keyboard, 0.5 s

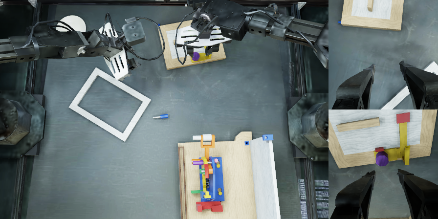R 106 789 337, 1 100 -1, 100 -1 7, 34. L -89 769 315, 51 84 19, 35 0 -94, 39. Camera 857, 0 98 20, 100 0 0

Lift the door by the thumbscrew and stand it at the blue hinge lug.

R> f1 x1
